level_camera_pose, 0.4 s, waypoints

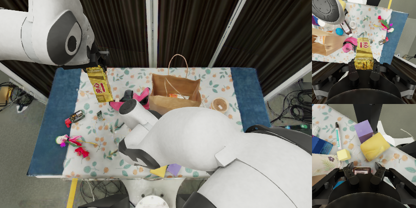R -6 848 143, 30 92 -25, -80 9 -60, 72. L -224 528 361, -4 100 5, -99 -3 -12, 49. Camera 883, -1 92 39, 100 1 0
R498712286530592475420509440072 L444632340496600505401497488049

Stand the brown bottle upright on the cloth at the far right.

R496715290531590471420508440072 L444632340496600506401497488049
